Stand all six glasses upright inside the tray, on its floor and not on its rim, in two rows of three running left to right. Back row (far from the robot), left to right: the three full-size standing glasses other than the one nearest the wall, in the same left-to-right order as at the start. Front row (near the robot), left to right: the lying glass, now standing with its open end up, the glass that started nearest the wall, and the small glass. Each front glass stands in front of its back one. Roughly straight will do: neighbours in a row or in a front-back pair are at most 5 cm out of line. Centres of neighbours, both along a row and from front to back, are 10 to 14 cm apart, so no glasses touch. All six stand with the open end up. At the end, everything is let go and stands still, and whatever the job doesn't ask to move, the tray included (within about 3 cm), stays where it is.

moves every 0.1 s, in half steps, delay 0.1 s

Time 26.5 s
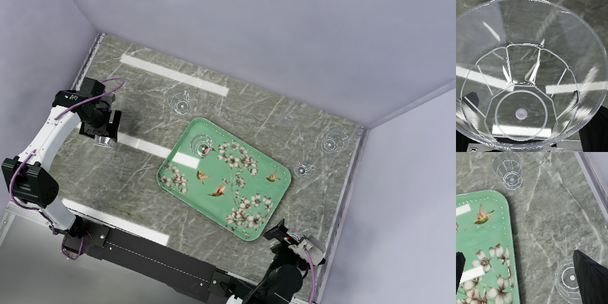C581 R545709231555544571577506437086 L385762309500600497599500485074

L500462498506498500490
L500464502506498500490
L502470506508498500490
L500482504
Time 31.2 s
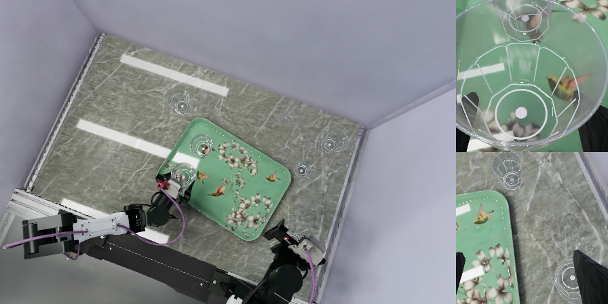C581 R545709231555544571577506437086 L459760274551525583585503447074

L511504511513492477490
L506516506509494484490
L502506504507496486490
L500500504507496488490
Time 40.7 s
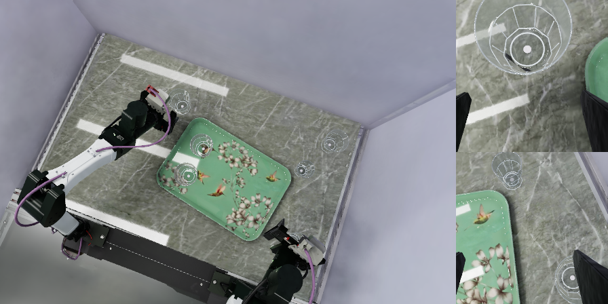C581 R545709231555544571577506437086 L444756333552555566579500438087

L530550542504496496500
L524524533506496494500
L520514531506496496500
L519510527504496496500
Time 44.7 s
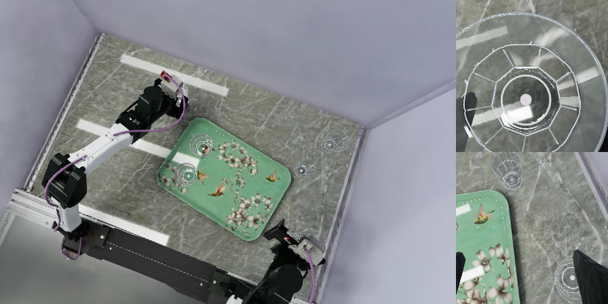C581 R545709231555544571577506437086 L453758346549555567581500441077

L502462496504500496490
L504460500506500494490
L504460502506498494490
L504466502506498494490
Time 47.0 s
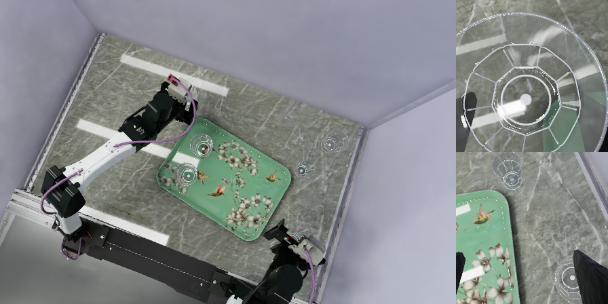C581 R545709231555544571577506437086 L464742336549552571582500443077

L517476449498484504490
L525474441500482502490
L523474449500486502490
L529476443500488500490
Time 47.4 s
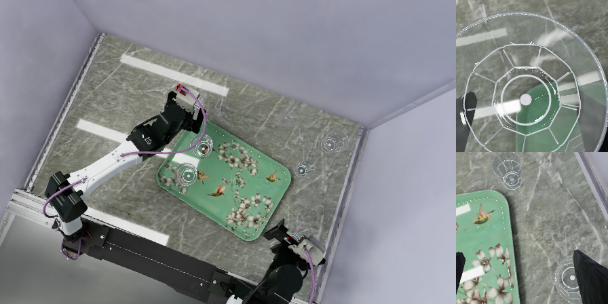C581 R545709231555544571577506437086 L470741328545553572585501447077

L527482445500484502490
L527486443500482502490
L518492457498484504490
L524504453498484506490
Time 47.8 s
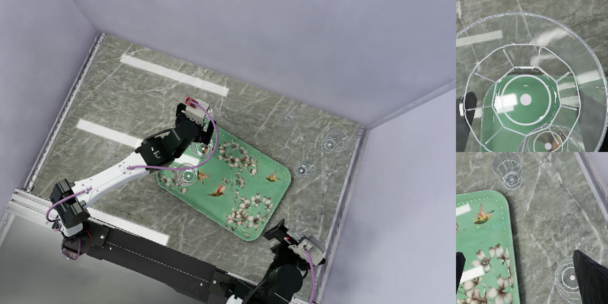C581 R545709231555544571577506437086 L478737318544550574586499450077

L527518449496484510490
L531530443495482512490
L516538457493484514490
L516538451495484514490
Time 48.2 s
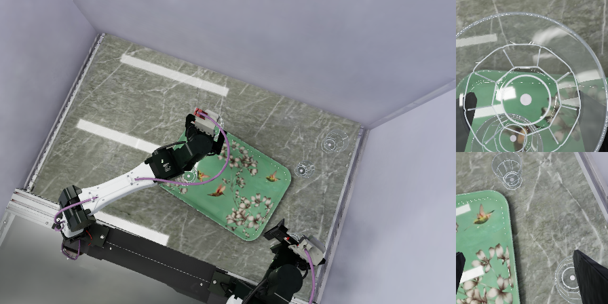C581 R545709231555544571577506437086 L486734309543549576588497453077

L519534449495482514490
L525528445497480514490
L514528459497484514490
L510546454497484516490
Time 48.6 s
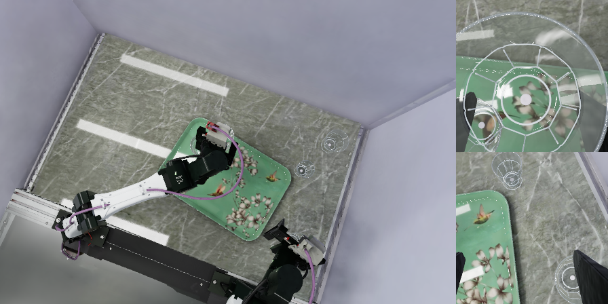C581 R545709231555544571577506437086 L494734300540549577590495456077

L508562454497484518490
L516572455497480516490
L504564468497484518490
L489582479499482518490
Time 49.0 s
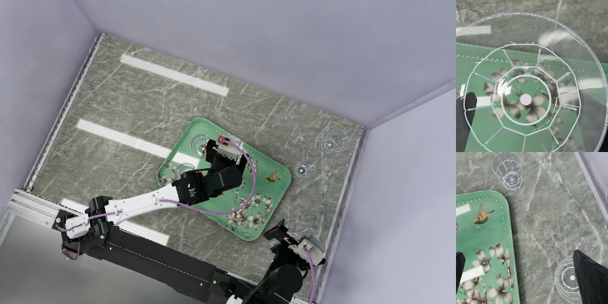C581 R545709231555544571577506437086 L501739292538550578591495460077

L477592489499484518490
L478604497501482514490
L476600505501484516490
L478608505501486516490
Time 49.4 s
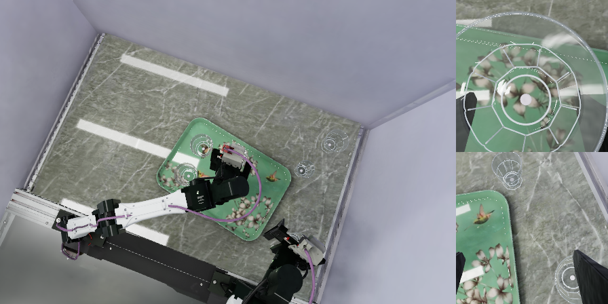C581 R545709231555544571577506437086 L503746288534551579593495463077

L478598507501488514490
L478588507503488512490
L480582507503490512490
L480566507503492512490
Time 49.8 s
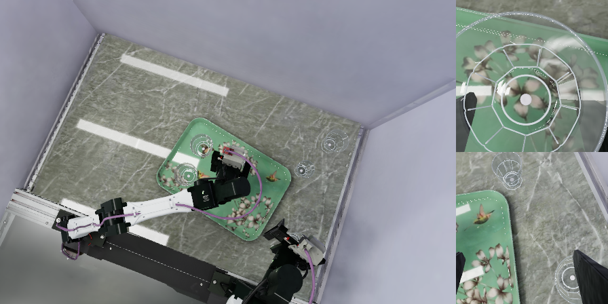C581 R545709231555544571577506437086 L503756288530552580594496467077

L478564505503494514490
L476558505503494514490
L476558505503494514490
L474562505503494516490
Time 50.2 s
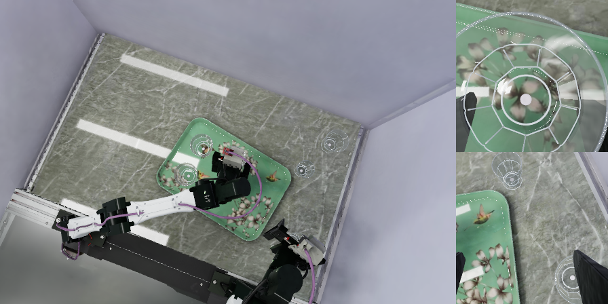C581 R545709231555544571577506437086 L503760288530551580594495467077

L472560505501494516490
L472562505501494516490
L472562505501494516490
L472558505501494516490
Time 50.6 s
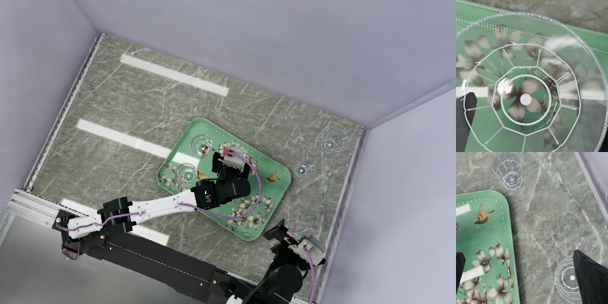C581 R545709231555544571577506437086 L503762288530551580595495468077

L472556505501494518490
L470550503501496518490
L472546503503496516490
L472542503503496516490
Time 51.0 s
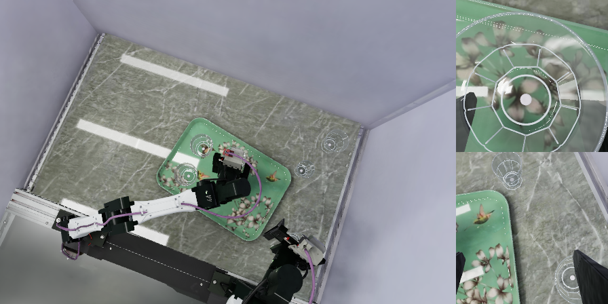C581 R545709231555544571577506437086 L503765288530551580595495468077

L472538505503496516490
L474530505501496514490
L480524503501496512490
L484518499500498510490
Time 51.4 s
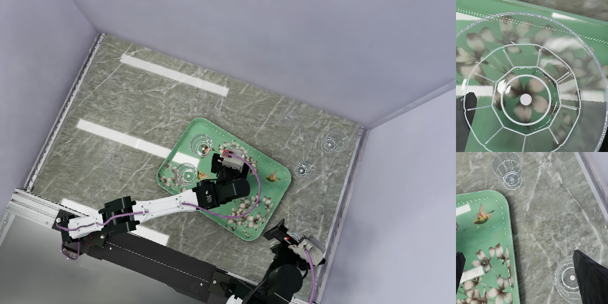C581 R545709231555544571577506437086 L502768289528551581595498469077

L488512497500500508490
L492506500
L496502500
L496502498
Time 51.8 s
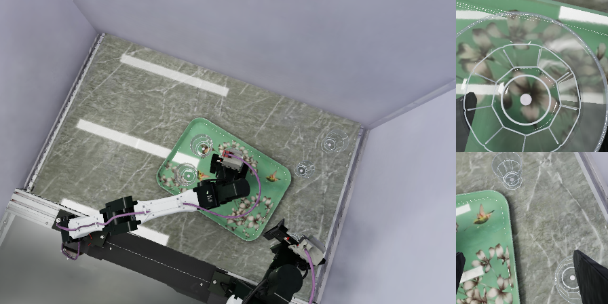C581 R545709231555544571577506437086 L500769289525552582595500470077

L498502496
L498502496
L496502498
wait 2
L498502498
L498502498
hold
L498502498498500502514
L498502496498500502511
L498502496498500502510
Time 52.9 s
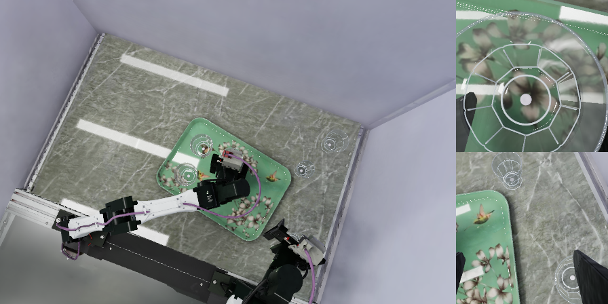C581 R545709231555544571577506437086 L500770289525552582595502470081

L506496498
L510492502500500494500
L512492503500500492500
L512492503500500492500
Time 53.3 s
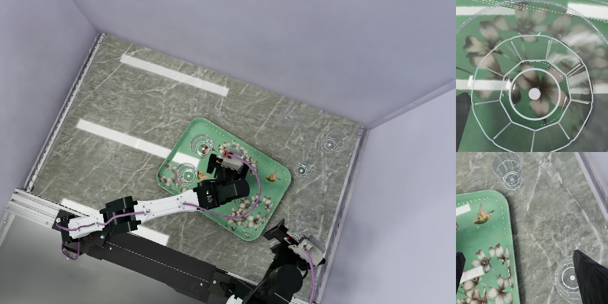C581 R545709231555544571577506437086 L498771288523554581595505470086

L512492501502500492500
L512492501502500492500
L510492502502500494500
L506494502
L498490492
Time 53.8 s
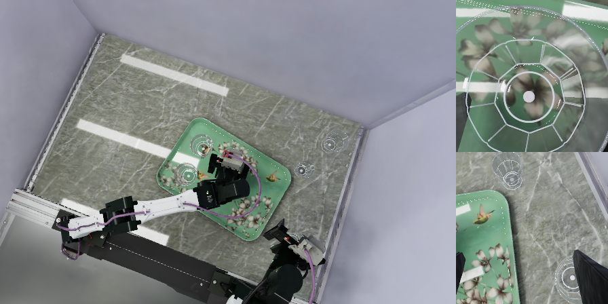C581 R545709231555544571577506437086 L499770288525553581595502470086

L495486480
L489478471
L486470465
L482452463
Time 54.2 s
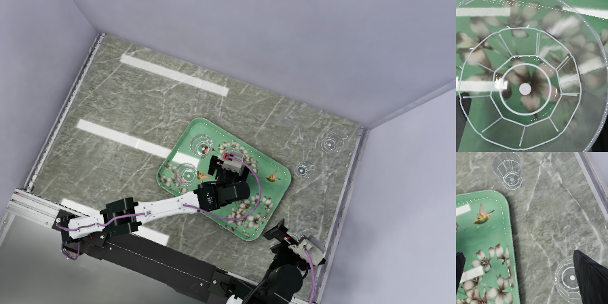C581 R545709231555544571577506437086 L500771286525553581595503468086

L476436467502496496500
L467422470502494496500
L459418470504494498500
L449410473502494498500
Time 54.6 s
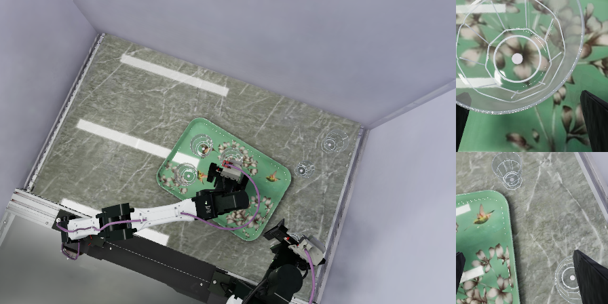C581 R545709231555544571577506437086 L499767279528554580594501466086

L439406475500494500500
L437406479498494500500
L433404481496494498500
L425410484494496500500
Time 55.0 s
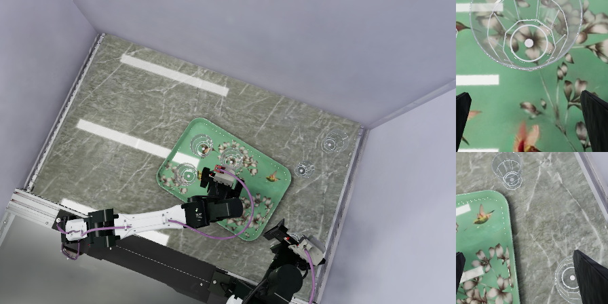C581 R545709231555544571577506437086 L494755274529554579594499466086

L417416484492498502500
L437440487492498502500
L431450483490500502500
L423462480488500501500
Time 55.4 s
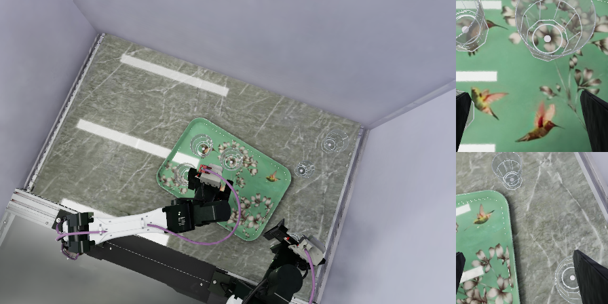C581 R545709231555544571577506437086 L486743272530555578594495467086

L403466475488502505500
L425464480490500502500
L425464480490500498500
L421474478490500498500
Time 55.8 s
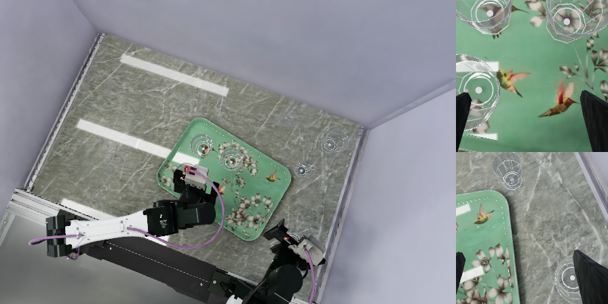C581 R545709231555544571577506437086 L475738269531558575594494466086

L401488473488502501500
L425486478490500500500
R501526484496500502500 L429480476490500498500
R502552468492502504500 L427484476490500500500
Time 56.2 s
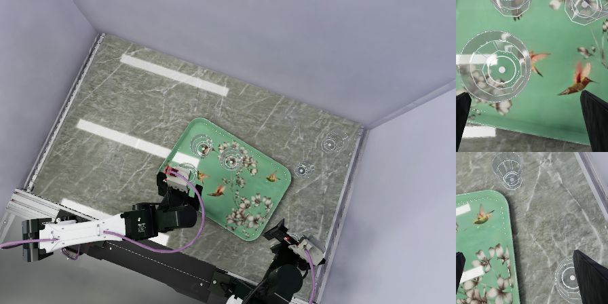C581 R545709231555544571577506437086 L464735266532561573594491466086

R502576454488502505500 L409496472488502503500
R502566460490500506500 L421494476490502504500
R500566462488498505500 L421488476490502500500
R498572462488496507500 L419492474488502501500
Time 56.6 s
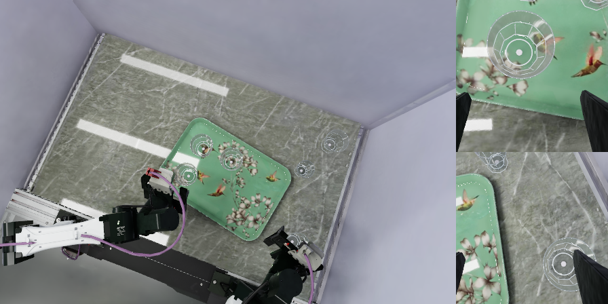C581 R546718224556548567575505434086 L453732263535563570593487465086

R496586456486496509500 L405498469486502503500
R494572464488496507500 L419498474488500503500
R492570464488494507500 L419496474490500504500
R492574464486494507500 L415500474488502505500
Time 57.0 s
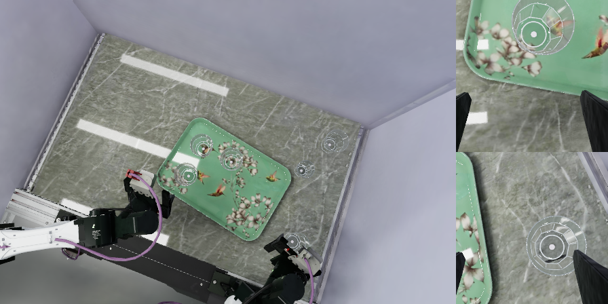C581 R546728218556553564574503433086 L443729260537564567592483465086

R494584456486496509500 L407506471488502507500
R494574464486494509500 L417504474490502507500
R491562470490492507500 L427504476490502506500
R491554476490492507500 L435510479490500507500
